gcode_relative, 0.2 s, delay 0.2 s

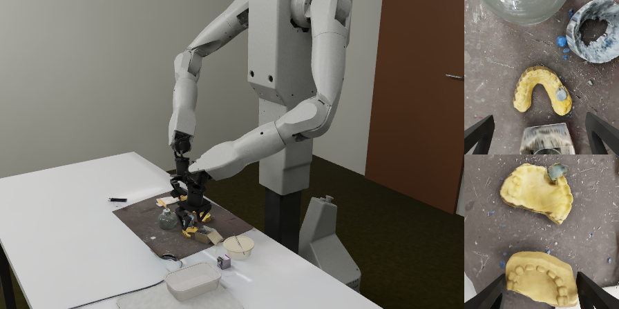R 414 -131 41, 4 26 -96, 99 -15 0, 61. L 525 110 49, 5 -17 -98, -96 -27 0, 80. Base. Head 0 57. Camera 1298 1519 901, -53 -78 -34, -83 56 0

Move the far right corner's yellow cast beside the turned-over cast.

T1 G91 G1 X0.7 Y0.3 Z-1.1 A0.0 B0.0 C0.0 S47.6
T2 G91 G1 X0.4 Y-4.0 Z-2.1 A-0.1 B-0.2 C-0.1 S82.2
